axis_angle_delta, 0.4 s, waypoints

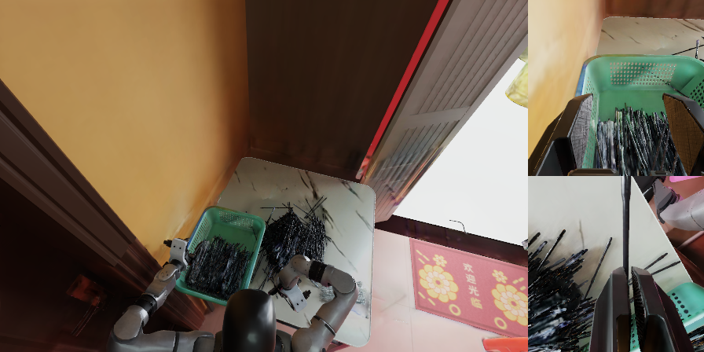R 190 -94 132, -8 7 -99, -61 79 10, 4. L 331 234 248, 90 -25 -35, -26 -96 1, 49. Camera -56 -18 1102, 64 0 -77, 2 -100 1

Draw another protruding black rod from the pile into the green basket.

right position: 2.9 6.1 0.0; rotation: 0.37 0.05 -0.93 19.3; gripper: 0.0
left position: 0.0 0.0 0.1; rotation: -0.21 0.60 -0.77 0.3; gripper: 5.0
